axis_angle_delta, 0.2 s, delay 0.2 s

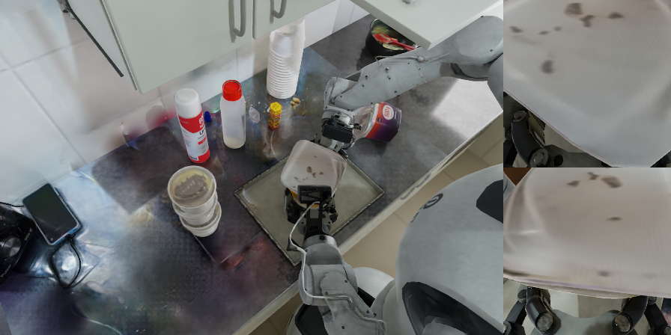R 356 -62 79, -39 87 -31, 91 41 0, 98. L 338 -11 76, 71 -65 -27, -67 -74 0, 101. Camera 169 358 820, 37 -37 -85, -69 -72 1

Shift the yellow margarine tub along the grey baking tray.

right position: 2.8 2.9 -0.3; rotation: 0.05 0.05 -1.00 6.8; gripper: 9.2
left position: 3.4 2.9 -0.2; rotation: -0.06 -0.01 -1.00 7.1; gripper: 9.4
